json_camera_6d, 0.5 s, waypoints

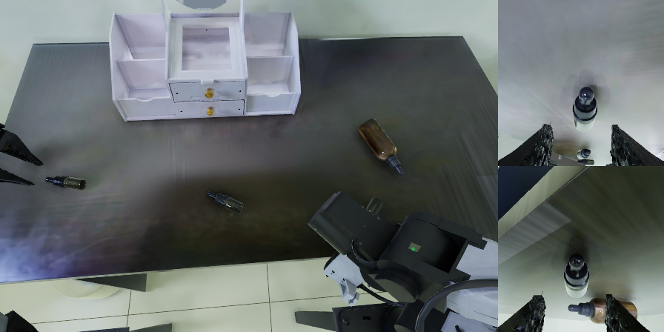R 219 114 528, 29 -4 96, -80 -56 22, 42. L -416 11 547, 51 45 73, 15 -88 44, 41. Camera 567, 5 -44 -90
{"right": {"position": [0.219, 0.114, 0.528], "rotation": [-0.524, 0.829, 0.193, -0.800, -0.557, 0.223], "gripper": 0.042}, "left": {"position": [-0.416, 0.011, 0.547], "rotation": [-0.848, 0.114, 0.517, 0.150, -0.885, 0.441], "gripper": 0.041}}

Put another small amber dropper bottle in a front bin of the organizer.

{"right": {"position": [0.220, 0.122, 0.563], "rotation": [-0.529, 0.827, 0.191, -0.795, -0.562, 0.228], "gripper": 0.042}, "left": {"position": [-0.411, 0.026, 0.580], "rotation": [-0.849, 0.121, 0.515, 0.143, -0.885, 0.443], "gripper": 0.040}}
